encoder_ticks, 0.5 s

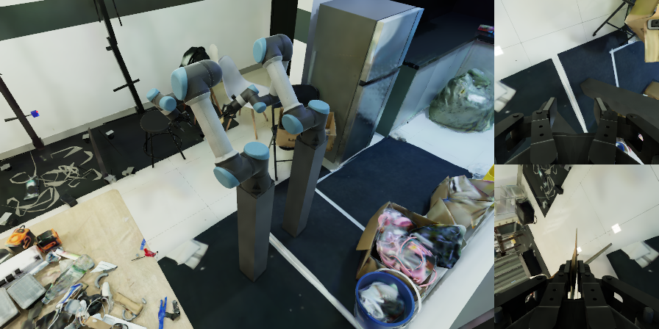R joints -194 -41 120 -185 -39 37, 604 -68 158, 37 70 -61, -50 -39 -77, 8. L joints -185 -51 90 -115 -117 27, 615 217 227, -25 -44 -86, -40 -76 51, 46. Camera -627 962 1265, 50 -51 -70, -72 -69 0
-161,1576,3409,-62,1599,2470,8,-58,1464,3076,735,713,2351,46

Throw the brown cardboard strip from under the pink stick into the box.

-327,1519,3403,203,1491,2462,0,-57,1459,3077,732,714,2350,46
